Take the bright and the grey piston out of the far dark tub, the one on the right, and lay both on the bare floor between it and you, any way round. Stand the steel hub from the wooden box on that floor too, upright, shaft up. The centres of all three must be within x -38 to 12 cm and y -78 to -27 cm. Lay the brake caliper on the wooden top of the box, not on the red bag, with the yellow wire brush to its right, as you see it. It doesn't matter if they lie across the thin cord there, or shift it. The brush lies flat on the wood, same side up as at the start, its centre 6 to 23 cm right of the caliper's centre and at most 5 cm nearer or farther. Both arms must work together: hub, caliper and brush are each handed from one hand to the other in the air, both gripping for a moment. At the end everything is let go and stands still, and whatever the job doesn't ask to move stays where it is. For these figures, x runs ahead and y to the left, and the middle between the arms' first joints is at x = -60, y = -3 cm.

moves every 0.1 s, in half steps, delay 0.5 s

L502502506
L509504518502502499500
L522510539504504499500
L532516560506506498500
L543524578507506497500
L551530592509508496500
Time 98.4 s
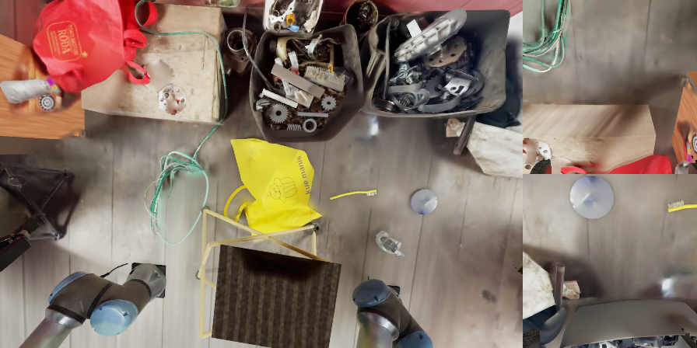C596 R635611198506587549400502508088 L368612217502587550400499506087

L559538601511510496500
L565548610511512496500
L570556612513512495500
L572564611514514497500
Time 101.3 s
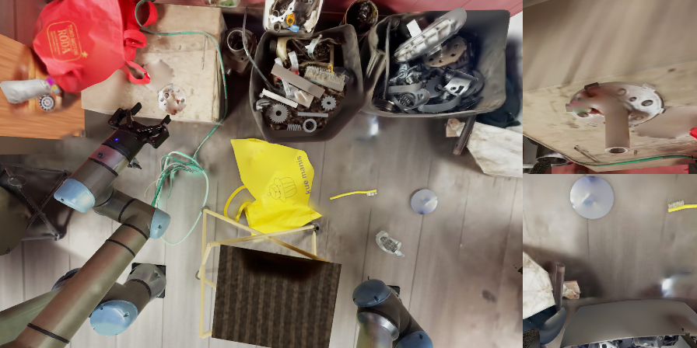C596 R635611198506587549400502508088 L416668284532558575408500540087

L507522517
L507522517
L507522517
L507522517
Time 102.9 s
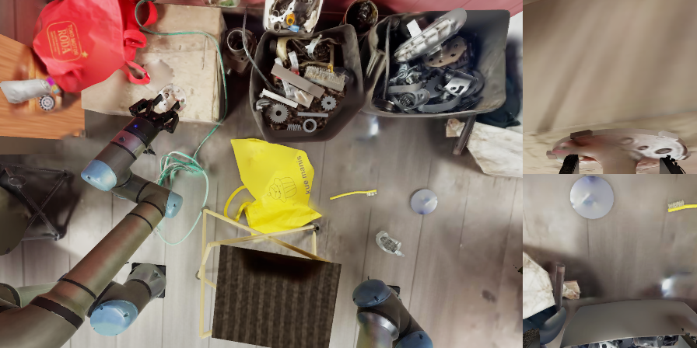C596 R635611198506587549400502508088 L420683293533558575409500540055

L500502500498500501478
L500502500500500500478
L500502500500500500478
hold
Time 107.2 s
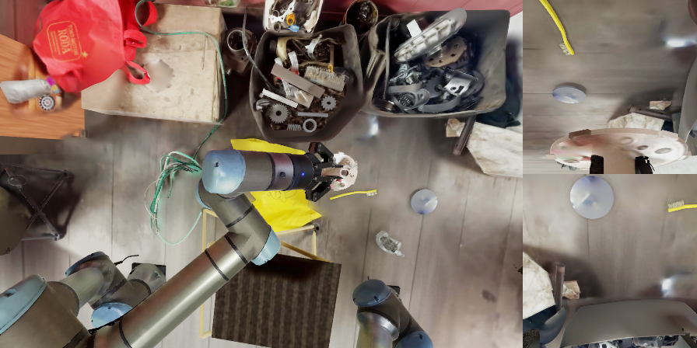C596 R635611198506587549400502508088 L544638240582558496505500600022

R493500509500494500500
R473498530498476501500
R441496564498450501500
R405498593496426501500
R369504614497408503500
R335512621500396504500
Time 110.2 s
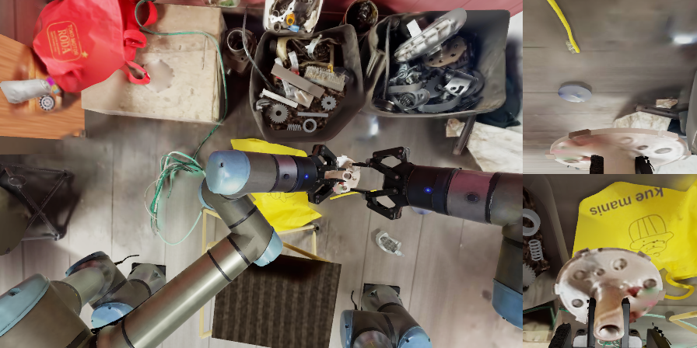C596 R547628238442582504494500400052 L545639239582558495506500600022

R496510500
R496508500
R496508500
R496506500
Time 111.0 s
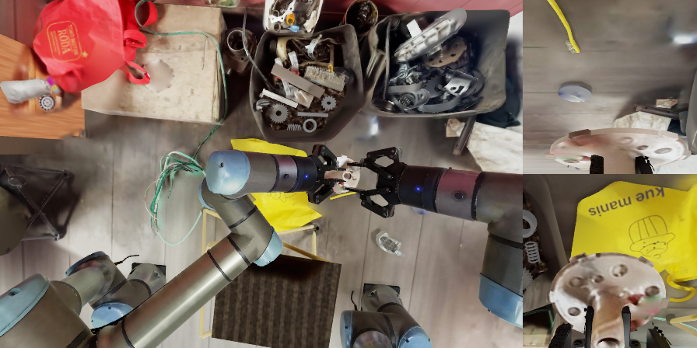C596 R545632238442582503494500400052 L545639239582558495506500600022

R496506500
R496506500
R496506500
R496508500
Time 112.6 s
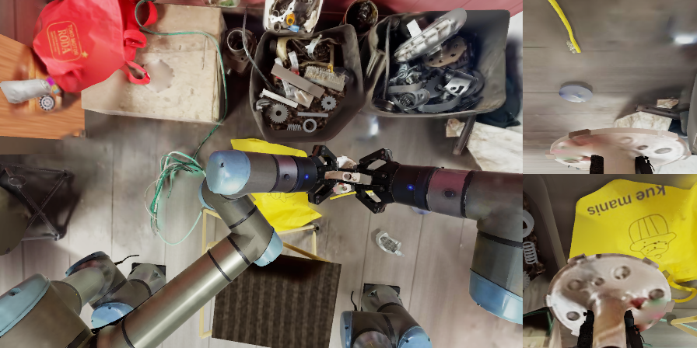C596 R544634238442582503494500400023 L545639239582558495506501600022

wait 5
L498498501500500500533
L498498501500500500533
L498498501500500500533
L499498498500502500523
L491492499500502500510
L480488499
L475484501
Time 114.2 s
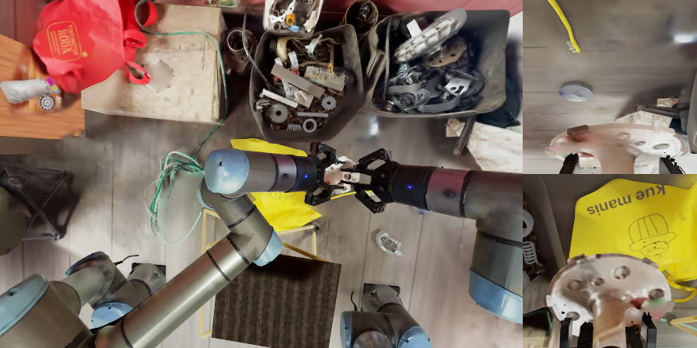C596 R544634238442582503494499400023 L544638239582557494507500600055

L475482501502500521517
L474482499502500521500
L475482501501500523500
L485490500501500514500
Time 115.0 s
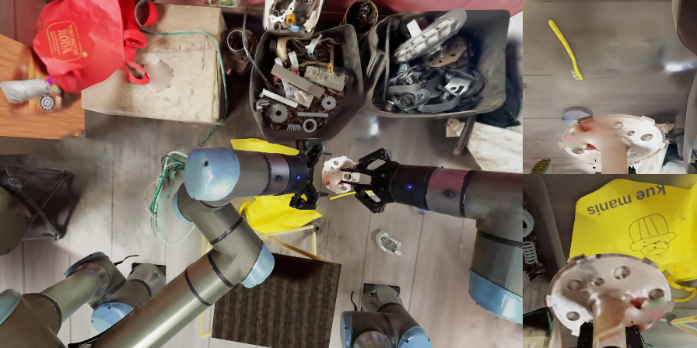C596 R544634238442582503494500400023 L534632240571570495506500600087

hold
R520516512500504500490
R574560542500512500490
R651624572499526498490
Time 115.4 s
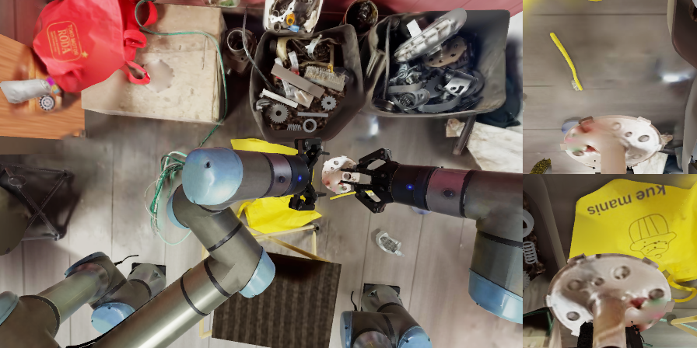C596 R544634238442582503494500400023 L533630240568573496506500600087

R723676582499536498490
R659626549500526500490
R681638530498530501490
R711662507498536501490
R688642502498532501490
R665626476500528500490
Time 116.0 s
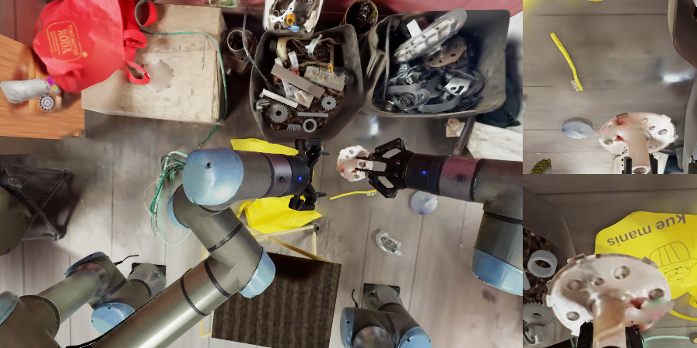C596 R561648247443582509484500401023 L533631240568573496506500600087

R660624459500528500490
R683642441500534500490
R608588453500522500490
R544538476500510500490
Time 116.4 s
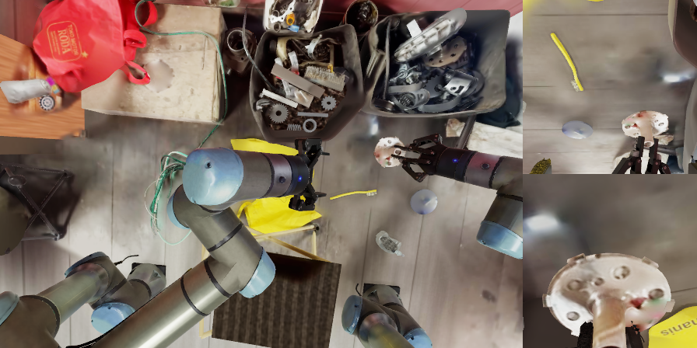C596 R598676253447582521463500407023 L533631240568573496506500600087

R510512492
R499504498
R499504498
hold
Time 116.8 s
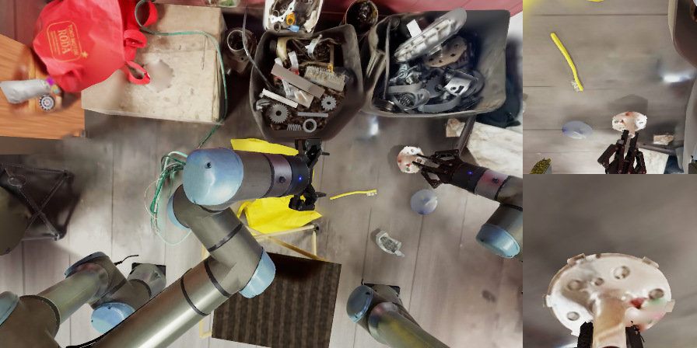C596 R627698246451582531447500415023 L533631240568573496506500600087

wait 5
R499508498
R500516500
R500522500
R502522499
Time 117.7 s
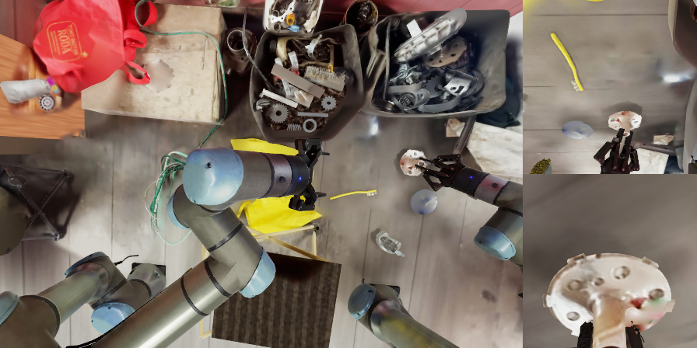C596 R630701244452582532445500417023 L533631240568573496506500600087

R500518500
R500514500
R500512500
R500514500
R500510500
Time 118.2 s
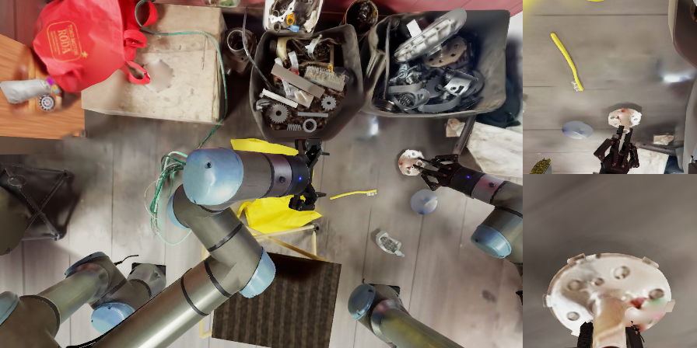C596 R630704244452582532445500417023 L533631240568573496506500600087

R500506500
R500502500500500500526
R500502500500500500526
R500500500500500500526
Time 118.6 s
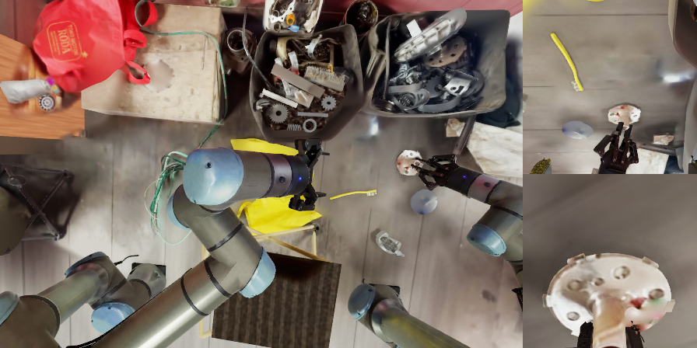C596 R630706244452582532445500417023 L533631240568573496506500600087

R500500500500500500517
R500492500500500500505
R500484500
R501476502
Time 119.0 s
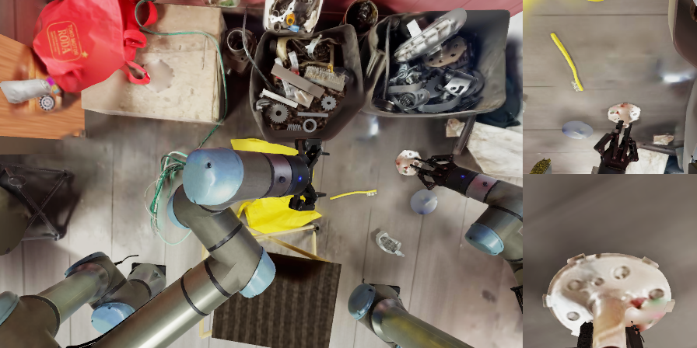C596 R630708244452582532445500417028 L533631240568573496506500600087

R503474501
R503472501500500500539
R501472502500500500539
R501470504500500500537
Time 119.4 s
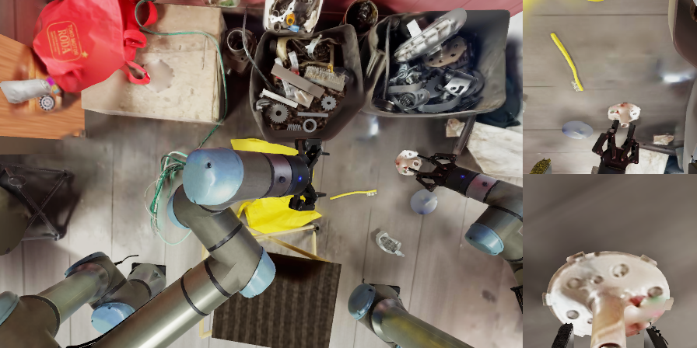C596 R630707244452582532445500417049 L533631240568573496506500600087

R501470502500500500524
R501480502500500500512
R501490502
hold
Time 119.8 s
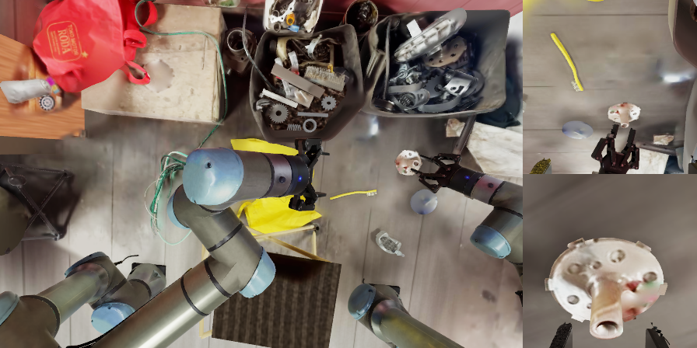C596 R630703244452582531445500417057 L533631240568573496506500600087

hold
hold
hold
hold
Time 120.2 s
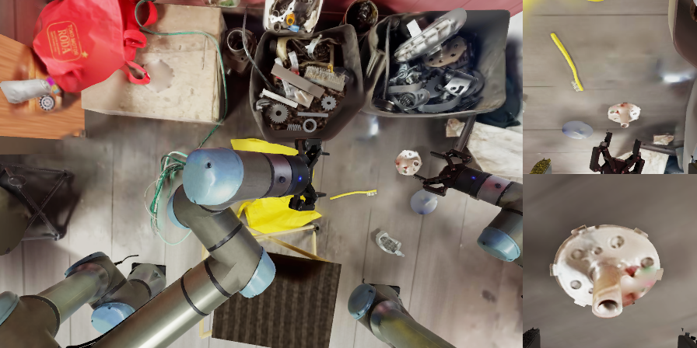C596 R630699244452582531445499417087 L533631240568573496506500600087

hold
R498496494
R490486474497502497500
R476474445492502490500
R466464414488502485500
R454460389485502482500
R450462367484504481500
R447470353482506477500
R449480344482506475500
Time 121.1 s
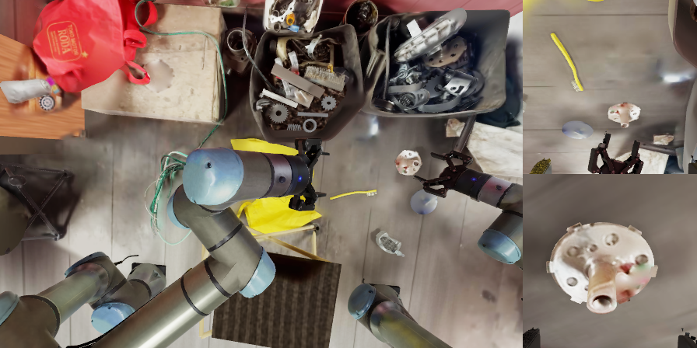C596 R629697241453583531444499417087 L533631240568573496506500600087

R450492339482506475500
R456504343482506475500
R462516354484506476500
R471524372485506478500
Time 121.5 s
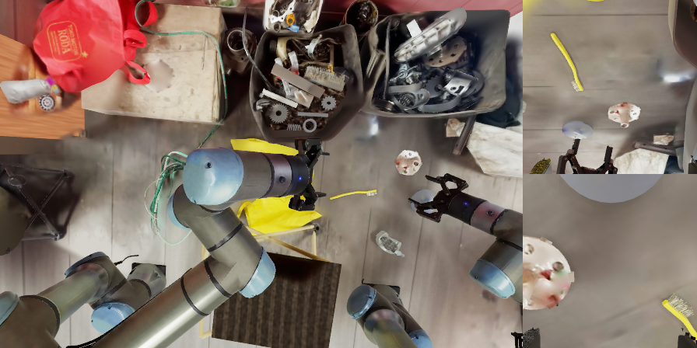C596 R621690220464590523443498418087 L533631240568573496506500600087

R479526392489506483500
R486524420492504486500
R494516451496502491500
R498510477
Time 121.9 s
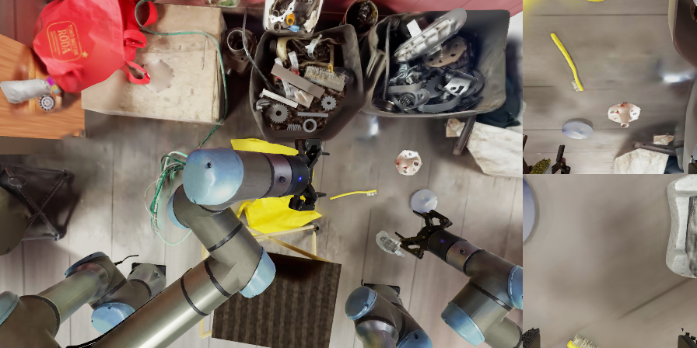C596 R612689191480597513439498421087 L533631240568573496506500600087

R500504494
hold
hold
hold
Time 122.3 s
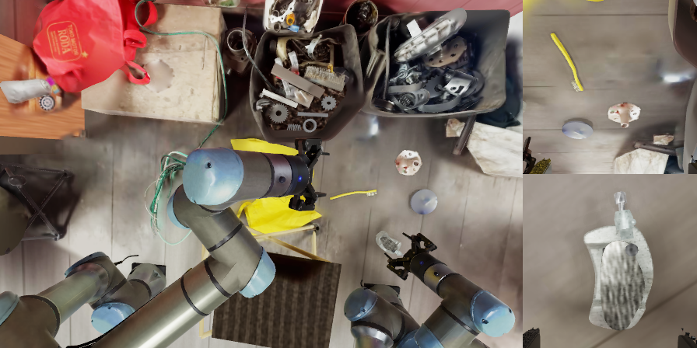C596 R609693173491599508436500423087 L533631240568573496506500600087

R506506493494498496493
R515512488493496492493
R519516484489496489493
R518518486490496487500
R514522486489496487500
R515524488490494487500
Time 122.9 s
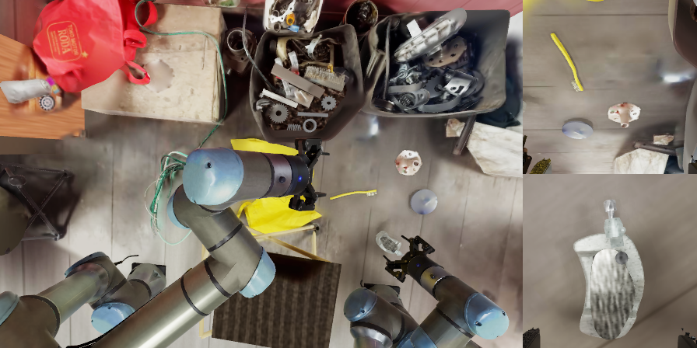C596 R609693171493599507436500423087 L533631240568573496506500600087

R513526489491494488500
R512526491490494487500
R508528493493498492500
R508528493
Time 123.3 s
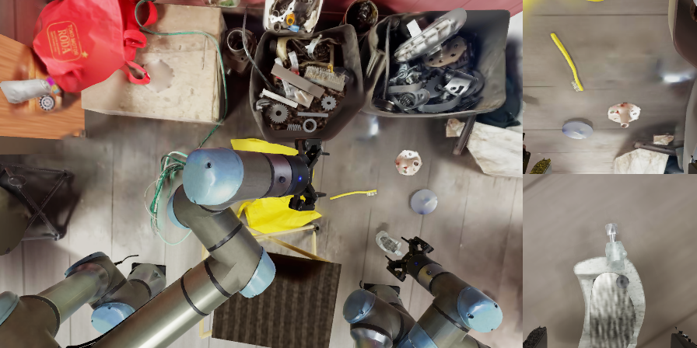C596 R612696169500600500438500421080 L533631240568573496506500600087

R506528493
R504528494
R503528497
R503530497
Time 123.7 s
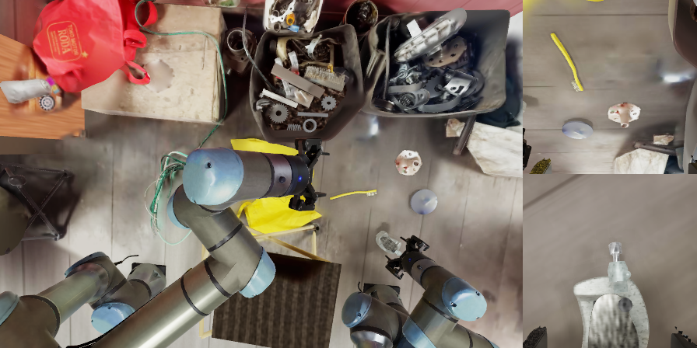C596 R614700167508600495441500419080 L533631240568573496506500600087

R503530497
R501530497
R501518497
R499514498
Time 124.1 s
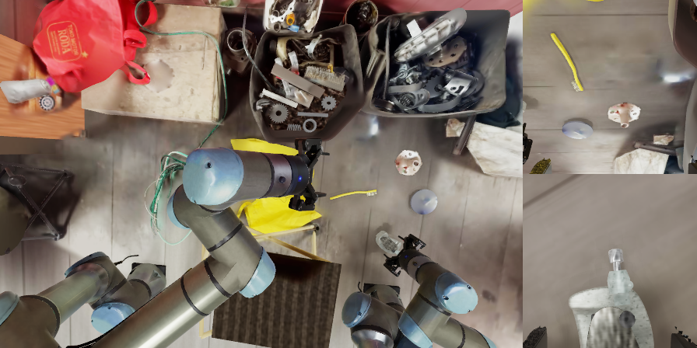C596 R615705166509599494441500419080 L533631240568573496506500600087

R499510498
R499514498
R500514500
R500510500
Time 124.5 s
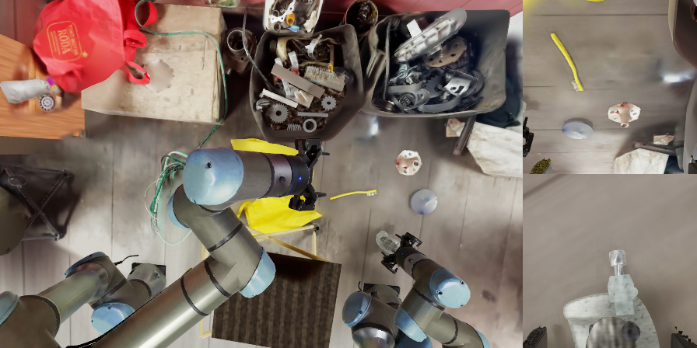C596 R616711166508599494441500419080 L533631240568573496506500600087

R500504500
R499500498500500500460
R499502498500500500460
R499502498500500500460
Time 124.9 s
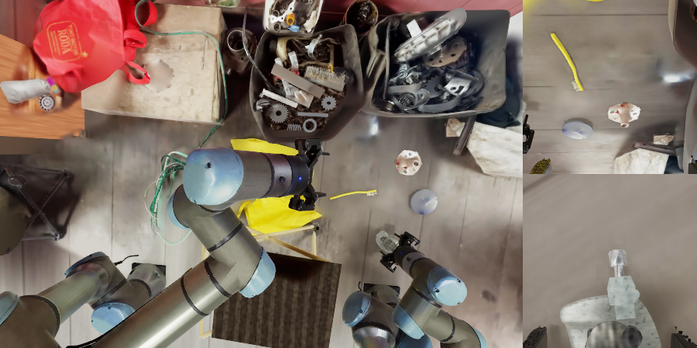C596 R616713166509599494441500419080 L533631240568573496506500600087

R500502500500500500460
R499502498500500500460
R499502498500500500460
R499490498500500500460
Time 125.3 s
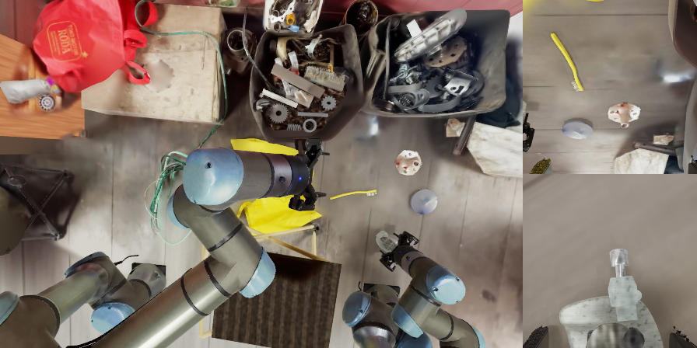C596 R616713166508599494441500419070 L533631240568573496506500600087

R499478498
R501466502
R501466502
R501466502
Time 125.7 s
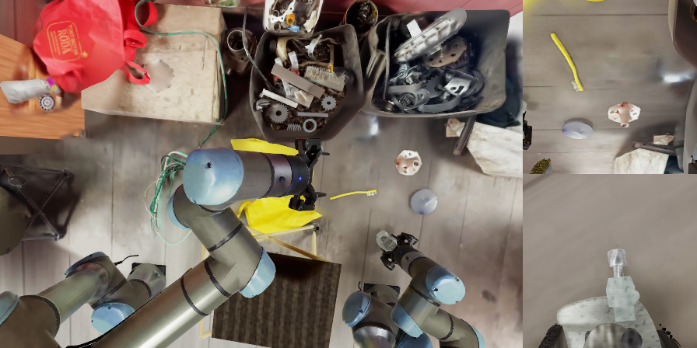C596 R616714166509599494441500419062 L533631240568573496506500600087

R501466502
R501478504
R501490502
hold
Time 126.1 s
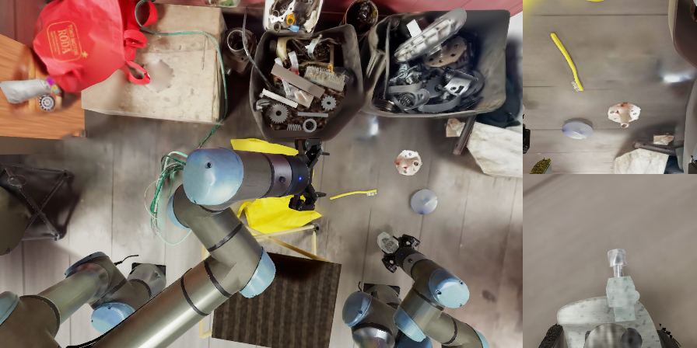C596 R616710165508599494441500419061 L533631240568573496506500600087

hold
hold
R500494506
R501482519500496500490
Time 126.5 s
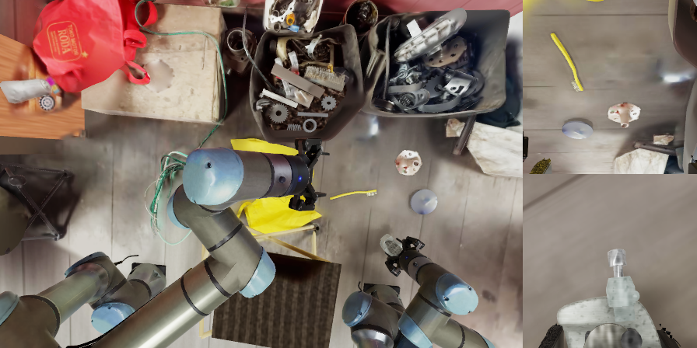C596 R616705165508599494441500419061 L533631240568573496506500600087

R499464541500492500490
R496446562500488500490
R491432581500486500490
R482418597500484500490
R471410612500480500490
R458402622500478500490
R441400629500478500490
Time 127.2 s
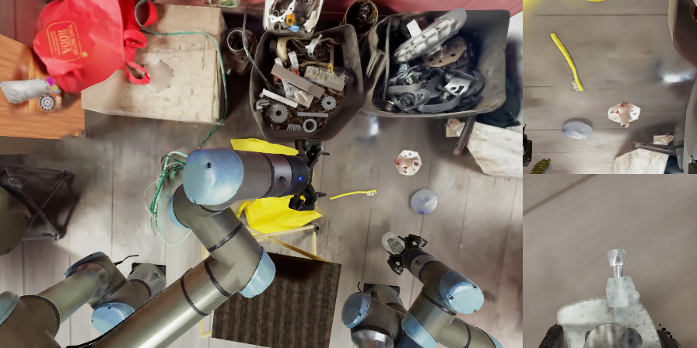C596 R616701170509599494444500417061 L533631240568573496506500600087

R425398631500476500490
R407400629500476500490
R393404622500474500490
R380410611500476500490
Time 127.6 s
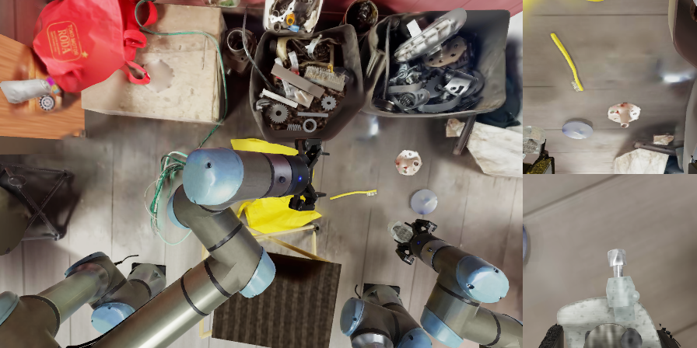C596 R612686188509599495453500412061 L533631240568573496506500600087

R372416600500476500490
R368424586500478500490
R369434571500480500490
R376446555500482500490
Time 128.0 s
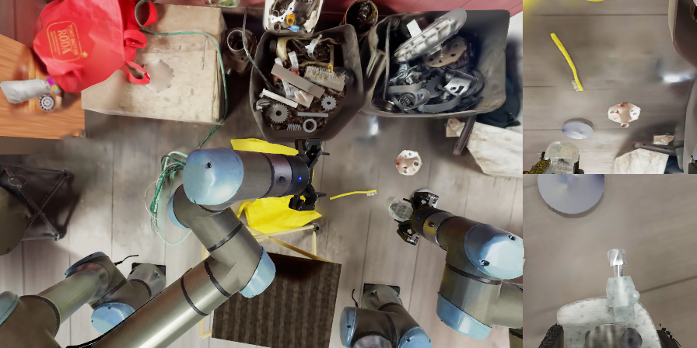C596 R597667212510599496467500406061 L533631240568573496506500600087

R388456542500484500490
R407466530500486500490
R428474520500490500490
R455484511500494500490
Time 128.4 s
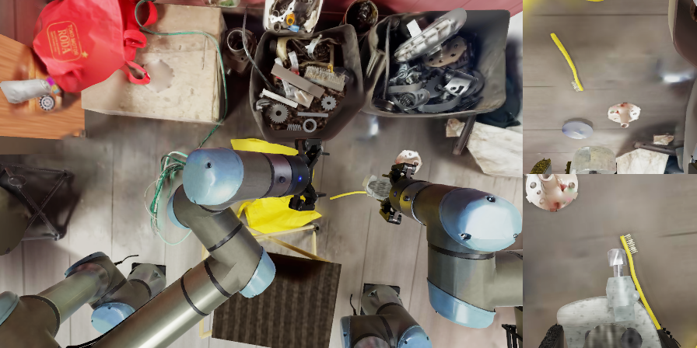C596 R574652230511599498482500402061 L533631240568573496506500600087

R481492505
R496498501
hold
hold
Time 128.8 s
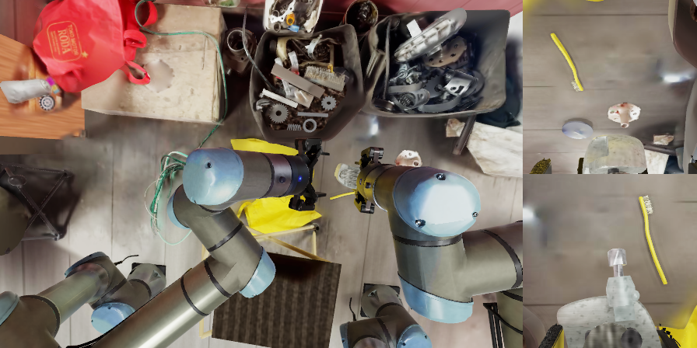C596 R554644238511599499492500400061 L533631240568573496506500600087

hold
L506508500500500500493
L515516500500500500493
L522522500500500500493
